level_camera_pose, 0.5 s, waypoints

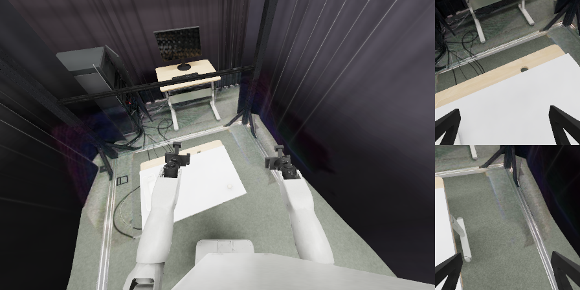R 343 742 421, 7 65 76, 99 -13 1, 90. L -229 714 434, -7 60 80, 99 14 -1, 89. Base. Camera 1139, 0 82 58, 100 0 0
R586685355507565576599487501090 L443678359493560580599514499089 B500500500

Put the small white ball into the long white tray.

R586685355507565576599487501089 B524495486
